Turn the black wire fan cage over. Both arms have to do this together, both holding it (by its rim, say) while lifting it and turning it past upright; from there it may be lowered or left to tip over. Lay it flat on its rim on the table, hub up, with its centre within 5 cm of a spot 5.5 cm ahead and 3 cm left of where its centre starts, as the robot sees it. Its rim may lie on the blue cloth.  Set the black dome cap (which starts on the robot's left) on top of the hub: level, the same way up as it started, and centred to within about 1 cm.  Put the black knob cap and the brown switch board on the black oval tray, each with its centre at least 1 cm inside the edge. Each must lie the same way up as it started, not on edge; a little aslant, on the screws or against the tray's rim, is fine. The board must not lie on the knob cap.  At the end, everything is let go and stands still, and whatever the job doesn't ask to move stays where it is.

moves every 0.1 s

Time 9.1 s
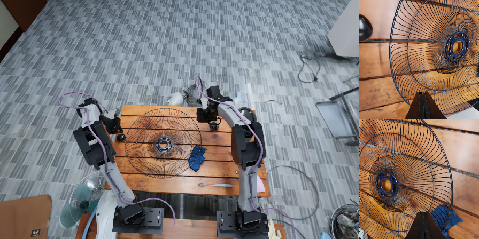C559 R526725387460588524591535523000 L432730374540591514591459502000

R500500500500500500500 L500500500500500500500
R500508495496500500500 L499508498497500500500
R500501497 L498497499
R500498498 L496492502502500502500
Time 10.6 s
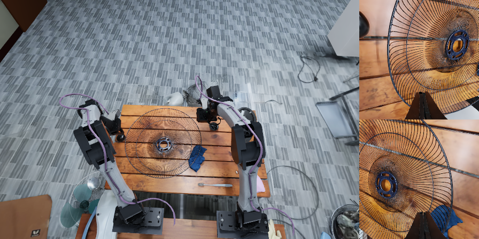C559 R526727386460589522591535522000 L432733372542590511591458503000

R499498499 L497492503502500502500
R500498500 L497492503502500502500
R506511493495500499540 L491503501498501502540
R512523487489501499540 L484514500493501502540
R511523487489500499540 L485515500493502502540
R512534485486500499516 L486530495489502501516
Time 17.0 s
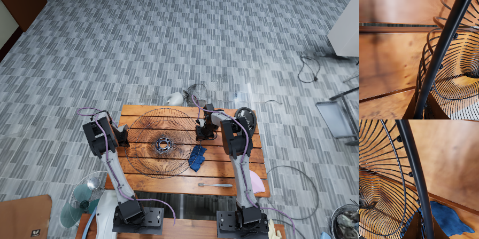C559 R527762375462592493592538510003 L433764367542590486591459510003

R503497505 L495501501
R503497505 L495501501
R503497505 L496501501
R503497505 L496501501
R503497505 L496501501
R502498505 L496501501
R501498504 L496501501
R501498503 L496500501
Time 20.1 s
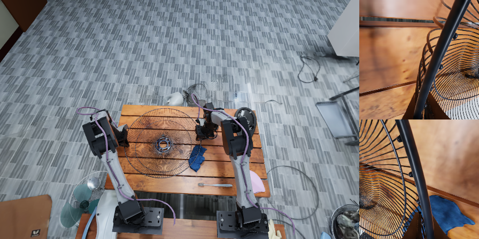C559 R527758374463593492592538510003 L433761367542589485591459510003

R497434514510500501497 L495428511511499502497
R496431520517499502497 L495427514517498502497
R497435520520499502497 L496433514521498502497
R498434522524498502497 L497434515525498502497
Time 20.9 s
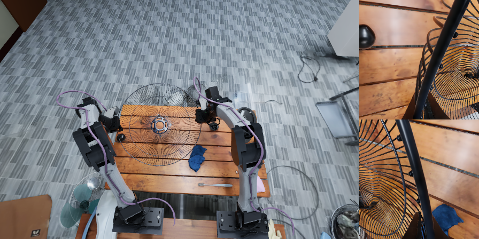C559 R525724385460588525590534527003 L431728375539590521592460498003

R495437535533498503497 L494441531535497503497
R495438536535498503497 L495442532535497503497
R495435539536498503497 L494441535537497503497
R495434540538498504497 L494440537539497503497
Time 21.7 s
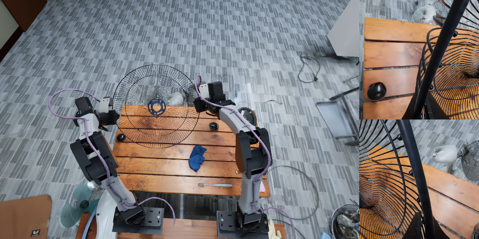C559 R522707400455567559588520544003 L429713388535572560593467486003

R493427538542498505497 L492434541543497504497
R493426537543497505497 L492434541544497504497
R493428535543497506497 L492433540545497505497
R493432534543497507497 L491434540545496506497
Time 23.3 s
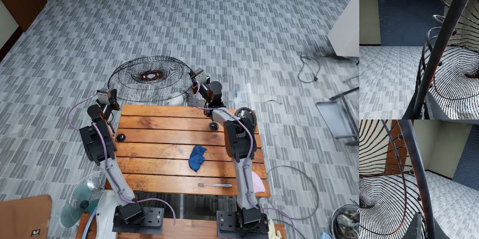C559 R516687431447489584583475549003 L423699420526491596596494474003

R501459500524497505497 L499454506525497503497
R502461499523497505497 L499456504525497503497
R502460496522497505497 L499455502523497503497
R504460493519497505497 L499454498520498503497
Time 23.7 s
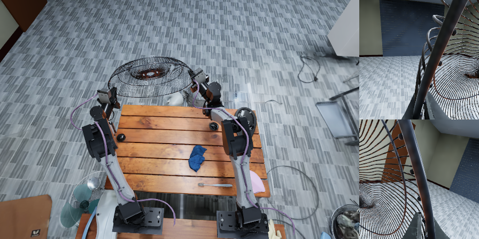C559 R515686434446479582583471548003 L423699423525481595597498474003

R504460491517497505497 L500454495518498503497
R504461490515497505497 L501455495516498502497
R503463491514497504497 L502457495515498502497
R503465491513498504497 L502459495515498502497
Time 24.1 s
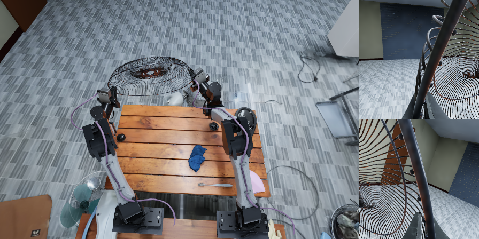C559 R516685434446477581583470547003 L423698423525479595597499475003

R503466491513498504497 L501460495514498502497
R503466491513498504497 L501460495514498502497
R503466491513497504497 L501460495514498502497
R503467491513497504497 L501460495514498502497
R503467491513497504497 L501460495514498502497
R503467491512498504497 L500461495514498502497
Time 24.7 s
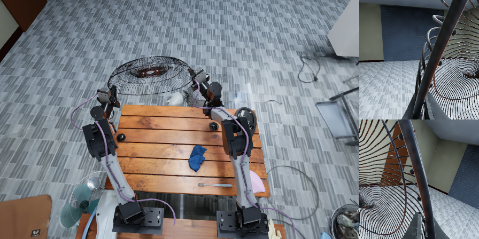C559 R516684434446476580583469547003 L423697423524477594597499475003

R503470491511498504497 L500465495512498502497
R503474492510498504497 L499469495511498502497
R502477492509497503497 L499472495510498501497
R502477493508497503497 L499473495509499501497
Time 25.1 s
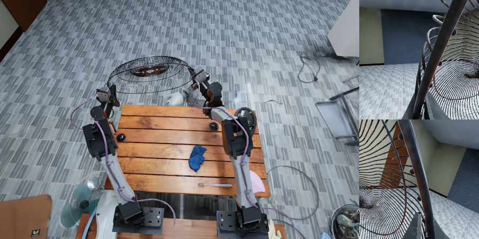C559 R516682433446473580583468546003 L423695423524474594597500475003

R502478493508497503497 L499473496509499501497
R502479493508498503497 L500474496508499501497
R503479493508498503497 L500474496508499501497
R502480493507498503497 L500475496508499501497
R502480493507497503497 L500475496508499501497
R502480493507497503497 L500475496508499501497
R502480493507497503497 L500475495508499501497
R502480493507497503497 L500475496508499501497
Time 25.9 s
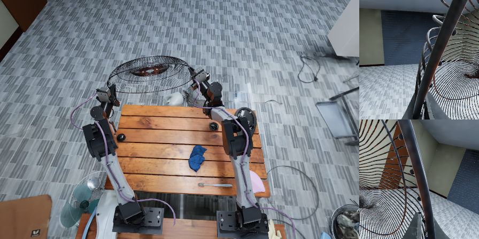C559 R516681433446472579583468546003 L423694423524474593597501475003

R502480493507498503497 L500476496508499501497
R503481494507498503497 L500477496507499501497
R502483495506498503497 L500478496507499501497
R502483495506498503497 L500479496506499501497
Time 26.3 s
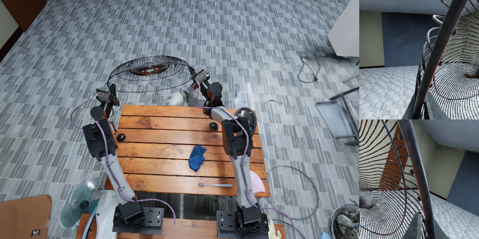C559 R516680433446471579583468545003 L423693423524472593597501475003

R502484495505498503497 L500480496506499501497
R502484495505498503497 L500480497506499501497
R502485495505498503497 L500480497506499501497
R502484495505498503497 L500480497506499501540
R502484495505498503497 L500480496506499501540
R502483494506498503497 L502485496504500502528
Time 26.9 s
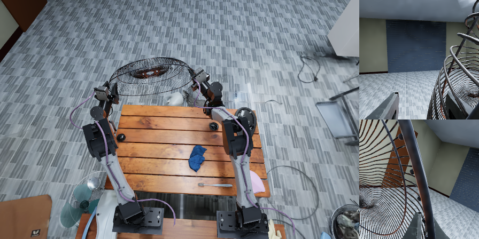C559 R515683433444475579582468548003 L421688423521467592598501478042

R503475493509500505497 L506497497500502502500
R503470492510500505497 L506500498499502502500
R503470492510500505497 L506501498498502503500
R503470492511500504497 L505501498498502503500
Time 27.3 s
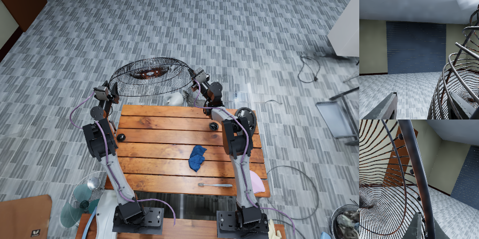C559 R515684434444476579582469549003 L421688423521466592598501478044

R503470492511500504497 L505501498498502503500
R503470492511500504497 L503506485493502504525
R503470492511500504497 L499512471488502505525
R504469492511500505497 L497519460483502506513
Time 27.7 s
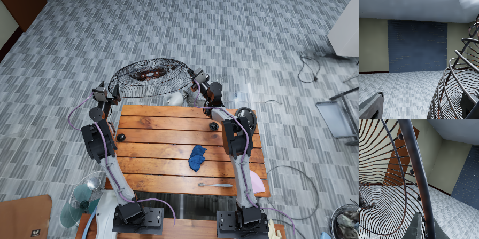C559 R515685433443477579581468549003 L420686418519468593598500480069

R505467492511500506497 L498523467484503507500
R504468493510500506497 L500535472478502504520
R504468493510501506497 L503547474472501501520
R504467493511501506497 L505558472467500499511
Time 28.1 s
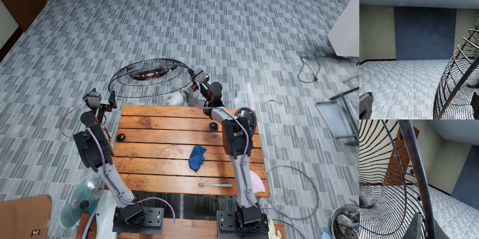C559 R515685433443477579581468549003 L415687410514478597599500485089

R504468493510500506497 L506559471466499499500
R504468493510500506497 L505564471465498498500
R504468493510501506497 L507570470463498496500
R504468493510501506497 L510574470463497495500
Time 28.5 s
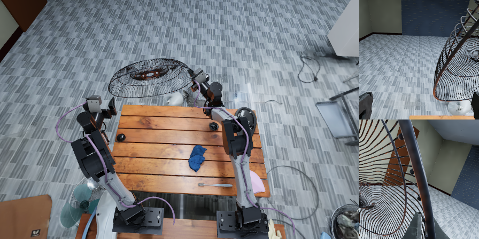C559 R515685433443477579581468549003 L413696402506505600600495494089

R504468493511500506497 L512576469463497495500
R504468493510500506497 L513577468463497494500
R504468493510501506497 L515576467463497494500
R504467493511501506497 L517574465463498494500
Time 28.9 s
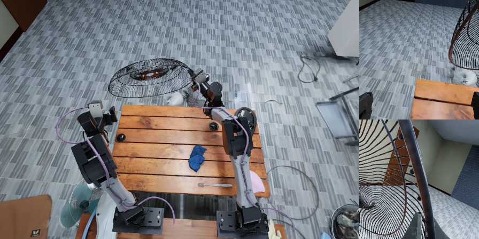C559 R515685433443477579581468549003 L411708397496529596599492507089

R505468493510501506497 L521573465463498493500
R504467493511500506497 L523572465463499493500
R504468493510500506497 L523570465464499492500
R504468493510501506497 L521566467465498493500
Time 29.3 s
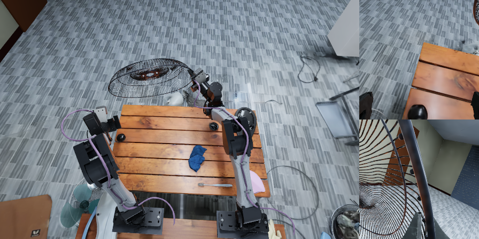C559 R515685433443477579581468549003 L412725390488558581598491520089

R504467493511501506497 L520564469466498493500
R504467493511500506497 L521568469465498491500
R504467492511500506497 L522574466463497489500
R504467492511500506497 L522563467470499490500
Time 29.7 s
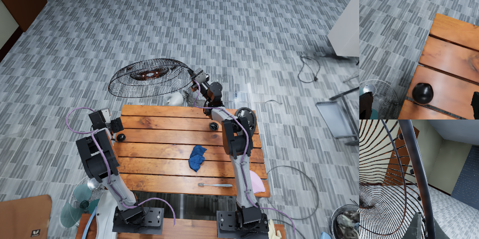C559 R515685433443477579581468549003 L412736387483575564595496530089

R504467493511501506497 L521548470478501491500
R504468493510501506497 L521545472479501491500
R504468493510500506497 L520547476477501490500
R504467493511500506497 L522551476476501489500
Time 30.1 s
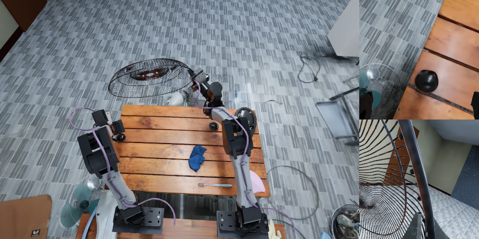C559 R515685433443477579581468549003 L412743385481583553594498535089

R504468493511501506497 L523546475479502489500
R504467492511501506497 L523544473479502489500
R504468493510500506497 L522540475480502490500
R505468493510501506497 L522539479482502490500
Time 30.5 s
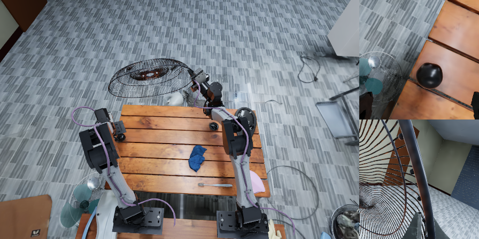C559 R515685433443477579581468549003 L412748384481588544592501539089

R504468493510501506497 L523538477482503490500
R504468493511500506497 L523538475482503490500
R504468493510500506497 L522537475482503490500
R504467493511501506497 L522536476483503490500
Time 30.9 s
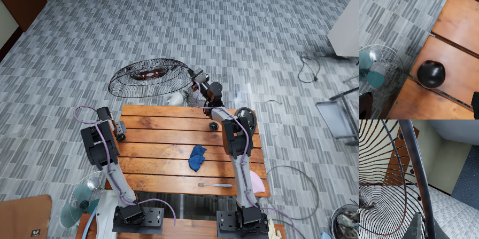C559 R515685433443477579581468549003 L412752384480590538591502541089

R504468493511501506497 L523534476484503489500
R504468493510500506497 L523531475485504490500
R505467493511500506497 L523529475486505490500
R504467493511501506497 L523527475488505490500
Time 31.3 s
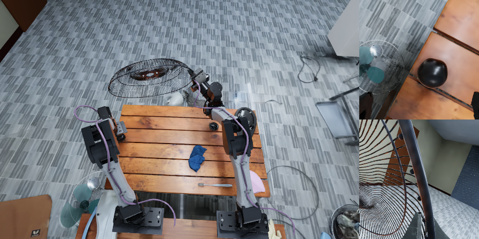C559 R515685433443477579581468549003 L412754384480592534590503543089

R504468492510501506497 L523527476488506490500
R504468493510501506497 L523527476488506490500
R504467493511501506497 L523527476489506490500
R504468493511501506497 L523526477489506490500
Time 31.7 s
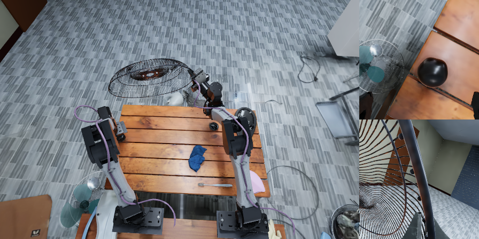C559 R515685433443477579581468549003 L412754384481592533590503543089

R504467493511501506497 L523526477489506490500
R504467493510501506497 L522526477489506491500
R504467493511500506497 L522526477489506491500
R504468493510500506497 L522526477489506490500
R504468493510501506497 L523526477489506490500
R504467493511501506497 L523526477489506490500
R504467493511501506497 L523526477489506490500
R504467493511501506497 L523526477489506490500
R504468493510501506497 L523526477489506490500
R504468493510500506497 L521524478490505491500
R504468493510500506497 L517518482492505493500
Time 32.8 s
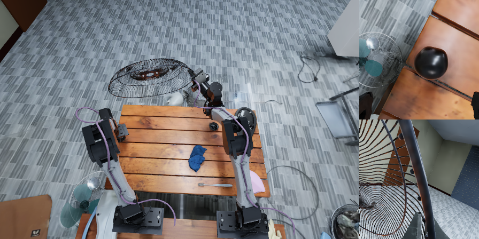C559 R515685433443476579581468549003 L414758381485594529591502542089

R504468493510501506497 L513510487495504495500
R504468493510501506497 L509506491496503497500
R504468493510500506497 L508506492497502497500
R504469493510501506497 L507505492497502498500
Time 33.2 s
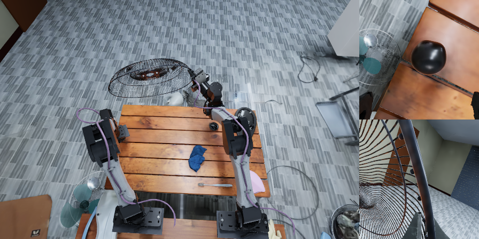C559 R515685433443476578581468549003 L416759380487595527592501540089

R504468493510501506497 L506505492497502498500
R504469493510501506497 L506505492497502498500
R504469493510500506497 L506505492497502498500
R504469493510500506497 L506505492497502498500
R504469493510500506497 L505517501497503498491
R504469493510500506497 L504527510498503498491
R504469493510501506497 L503528513498503498495
R504471493509501505497 L499523517
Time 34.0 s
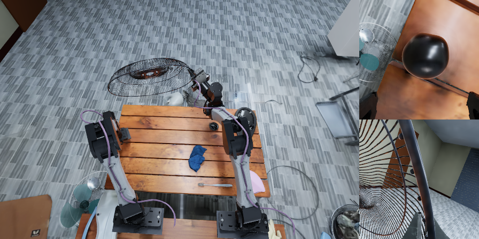C559 R515683433443474578581468549003 L418768379490597521593501538081

R504474494508501504497 L495514520503501501500
R504478495507501503497 L493511521505500501500
R503479496506501503497 L494511518504500501500
R504479496506501503497 L496510515503500501500
